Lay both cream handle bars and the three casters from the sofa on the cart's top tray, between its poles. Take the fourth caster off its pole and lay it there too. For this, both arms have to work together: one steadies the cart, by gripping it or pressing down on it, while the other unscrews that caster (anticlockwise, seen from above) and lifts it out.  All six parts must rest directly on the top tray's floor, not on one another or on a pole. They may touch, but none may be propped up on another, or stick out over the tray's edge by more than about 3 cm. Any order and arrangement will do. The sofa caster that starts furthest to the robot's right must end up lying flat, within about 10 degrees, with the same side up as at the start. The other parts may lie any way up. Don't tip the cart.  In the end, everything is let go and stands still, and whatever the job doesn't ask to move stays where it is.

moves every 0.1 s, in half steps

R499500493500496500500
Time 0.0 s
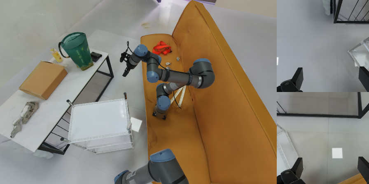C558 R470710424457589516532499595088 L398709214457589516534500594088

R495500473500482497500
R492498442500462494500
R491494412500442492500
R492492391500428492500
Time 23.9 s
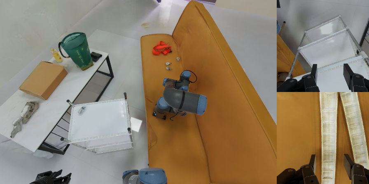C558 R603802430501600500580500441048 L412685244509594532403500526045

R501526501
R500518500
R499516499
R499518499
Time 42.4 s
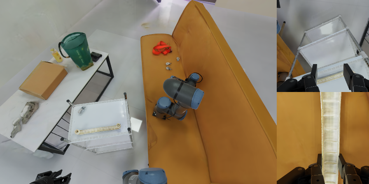C558 R617802426495600502593505464027 L412685244509594532403500526045

R496482501
R499490501
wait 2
R500498506
R496494518500496500490
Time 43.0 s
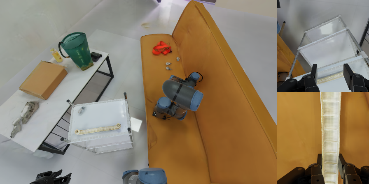C558 R616800426495600502593505464027 L412685244509594532403500526045

R488488535500492500490
R479482555500486500490
R470476574500484500490
R459470591500478500490
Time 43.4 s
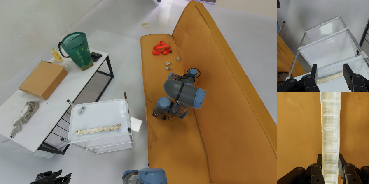C558 R612796437495600501596505472027 L412685244509594532403500526045

R443464604500476500490
R425458614499470501490
R407454621499468501490
R384448624500464500490
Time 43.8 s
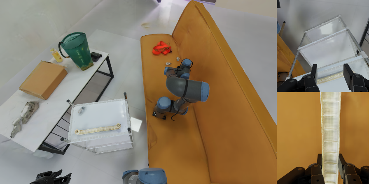C558 R598789457494600500599506491027 L412685244509594532403500526045

R361444625501462501490
R337438618500460500490
R316436608499458501490
R290432591500456500490
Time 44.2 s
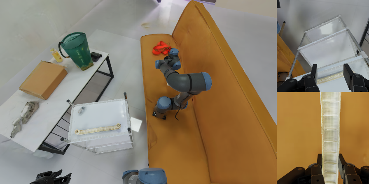C558 R568777478494600499598506516027 L412685244509594532403500526045

R273428572500454500490
R253426547500454500490
R243424517499452501490
R234422486499452501490
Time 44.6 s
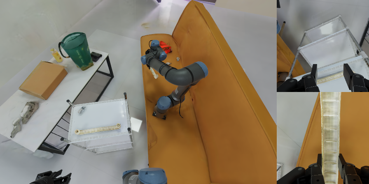C558 R523764486494600497589507545027 L412685244509594532403500526045

R232420454499450501490
R233420421500452500490
R243420388500450500490
R257420360500452500490
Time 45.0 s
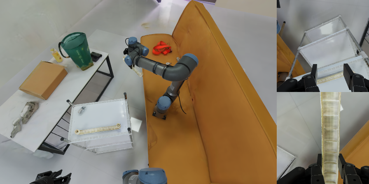C558 R476749470495600495571507570027 L412685244509594532403500526045

R276422334500452500490
R297424313499454499490
R322426296499454499490
R348430284499456499490
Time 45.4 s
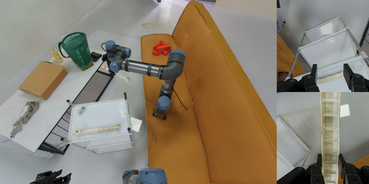C558 R440735437497600493548507588027 L412685244509594532403500526045

R374434277499458501490
R401436278500460500490
R427440283500462500490
R448444293500466500490
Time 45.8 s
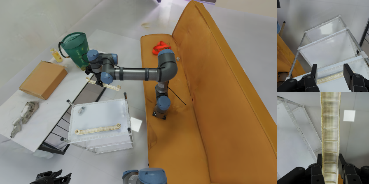C558 R423723397499600492524508597027 L412685244509594532403500526045

R467452308499470499490
R481456325499472499490
R493462347499476499490
R500468371500478500490
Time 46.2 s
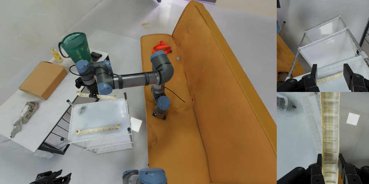C558 R419715366501600492507508599027 L412685244509594532403500526045

R505476398500484500490
R506482425500488500490
R505490455500494500490
R503496480
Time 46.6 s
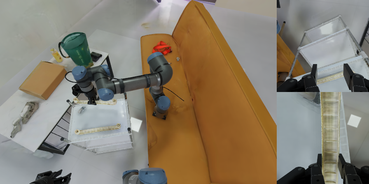C558 R420712353501600491500509600027 L412685244509594532403500526045

R500500494
hold
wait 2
R504512462500494500490
R517536380500480500490
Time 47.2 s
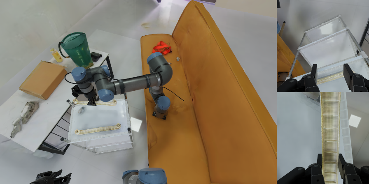C558 R421713349501600492498509600027 L412685244509594532403500526045

R537558304500468500490
R543554318501470499490
R529530402500484500490
R508510474
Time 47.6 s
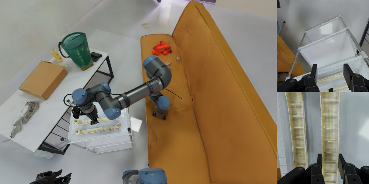C558 R426721323503600492483508598027 L412685244509594532403500526045

hold
hold
hold
R501508501
R500520500
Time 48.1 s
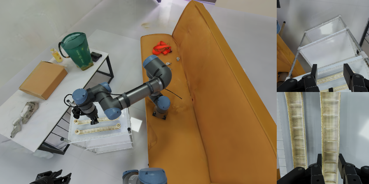C558 R427722323502600492483509598027 L412685244509594532403500526045

R500528500
R500526500
R500518500
R500512500
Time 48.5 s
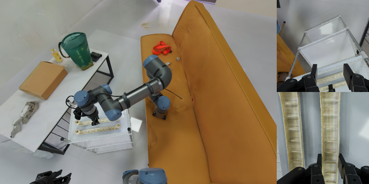C558 R426726323502600492483509598027 L412685244509594532403500526045

R500510500
R500510500501500499521
R500504500500500500521
R500502500500500500521
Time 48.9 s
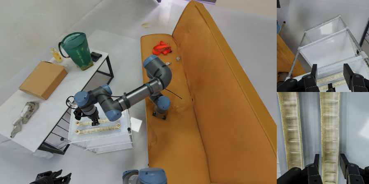C558 R427727323503600492483508598042 L412685244509594532403500526045

R500502500500500500512
R500490500
R500478500
R500470500
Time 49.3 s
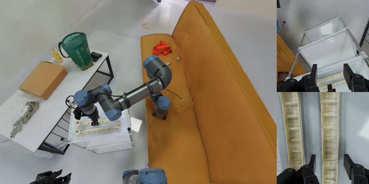C558 R427725323503600492483509598048 L412685244509594532403500526045

R500472500
R500474500
R499472499
R499484499
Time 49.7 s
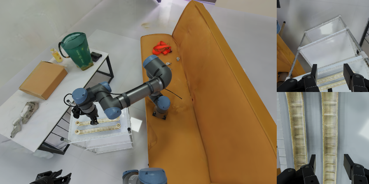C558 R427720323502600492483509598048 L412685244509594532403500526045

R499494499
hold
hold
R486502523500502500500
R454502587500508500500
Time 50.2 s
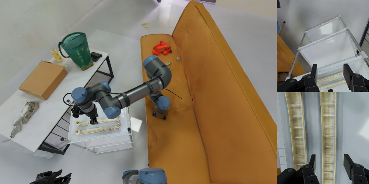C558 R425720326502600492484508598048 L412685244509594532403500526045

R418500672501514501500
R405500740503520503500
R418500767503520503500
R446500747501520501500
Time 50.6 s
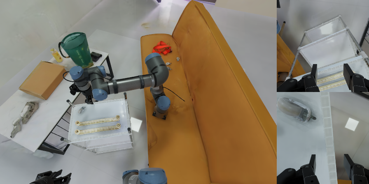C558 R410719367500600493495507600048 L412685244509594532403500526045

R472500674501512501500
R490500582501506501500
R497500520
hold
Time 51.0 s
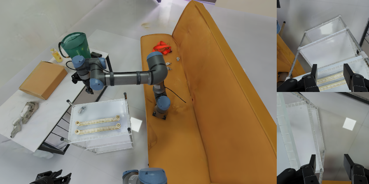C558 R408719383499600493499507600048 L412685244509594532403500526045

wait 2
R497504509
R496510533500502500500
R495522571500506500500
R498534610500508500500
R502544647501510501500
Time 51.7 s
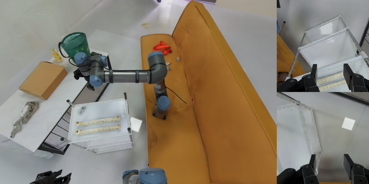C558 R407723396499600494503507600048 L412685244509594532403500526045

R511554681501512501500
R526562710503516500500
R548572734503518500500
R575578752503518500500
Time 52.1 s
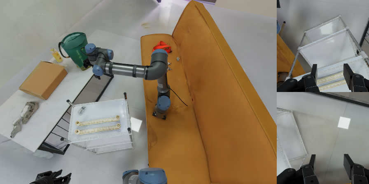C558 R413735435497600495513505599048 L412685244509594532403500526045

R606584766503520500500
R637588771501520499500
R600558673501514499500
R621560668501514499500
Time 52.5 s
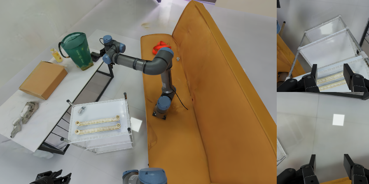C558 R433748476497600497523504597048 L412685244509594532403500526045

R658568682503516500500
R645560664503514500500
R660562645501514499500
R698570646501516499500
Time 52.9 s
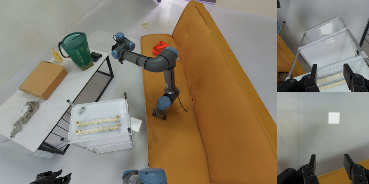C558 R460759505497600499532502595048 L412685244509594532403500526045

R680562631500516500500
R688560608500514500500
R718566601501516499500
R696560585500514497500
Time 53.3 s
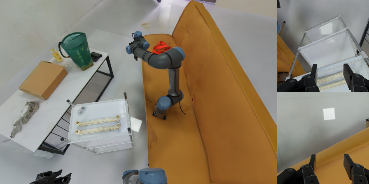C558 R499771527498600499542501591048 L412685244509594532403500526045

R694556561500514497500
R716560548500514497500
R696554543501514499500
R681550523500512500500
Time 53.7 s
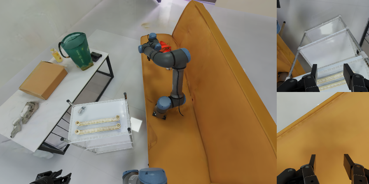C558 R532781535499600500549500587048 L412685244509594532403500526045

R691552511500512500500
R752568500499516499500
R720558483500514497500
R688548474499512499500
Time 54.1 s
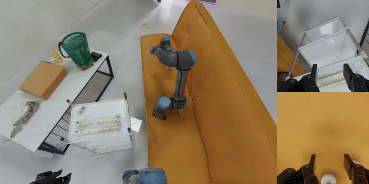C558 R572791535500600500557500582048 L412685244509594532403500526045

R648540471500510500500
R609530475500508500500
R565520482
R528508491
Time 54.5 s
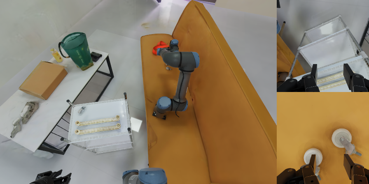C558 R590795531500600500561500580048 L412685244509594532403500526045

R506504497
hold
hold
hold
R498502490500500500514
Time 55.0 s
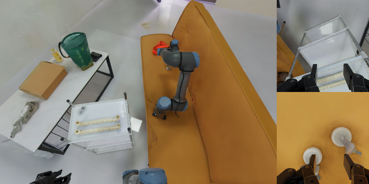C558 R590796531500600500561500580048 L412685244509594532403500526045

R496504482500500500514
R493504476500500500513
R491502477
R491502477
